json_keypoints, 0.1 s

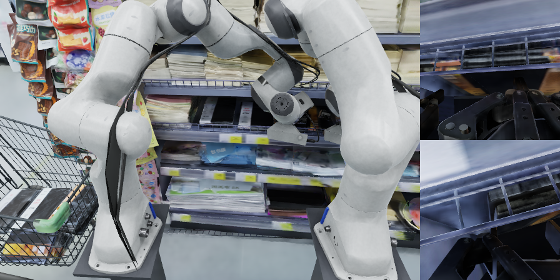R 543 -381 30, 83 5 -56, 12 96 26, 60. L 517 -220 39, 73 -25 -63, 32 95 0, 0. Camera -525 -3 700, 80 9 -59, 8 -100 -5
{"right": {"points": [443.7, -386.6, 96.9, 538.5, -418.8, 19.6, 547.8, -342.3, 40.4]}, "left": {"points": [429.4, -189.9, 114.2, 520.7, -210.7, 38.5, 514.2, -229.8, 38.6]}}

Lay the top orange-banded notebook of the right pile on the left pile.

{"right": {"points": [443.4, -383.2, 96.0, 538.9, -415.4, 19.4, 547.5, -338.5, 39.7]}, "left": {"points": [427.9, -187.0, 105.2, 518.1, -206.2, 27.7, 511.7, -225.3, 27.7]}}
